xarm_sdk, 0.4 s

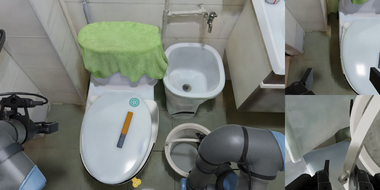R 465 -325 404, 81 28 -52, -56 7 -83, 34. L 370 298 816, 48 3 -88, 1 -100 -3, 87. Camera 113 -49 1523, 47 1 -88, 2 -100 0
right.set_servo_cartesian([464.9, -325.5, 404.1, -122.1, 12.1, -78.3])
right.set_gripper_position(330)
left.set_servo_cartesian([369.5, 298.4, 816.4, -178.1, -28.5, -0.1])
left.set_gripper_position(848)

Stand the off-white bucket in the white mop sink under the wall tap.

right.set_servo_cartesian([465.8, -325.5, 398.7, -122.2, 12.2, -78.3])
right.set_gripper_position(334)
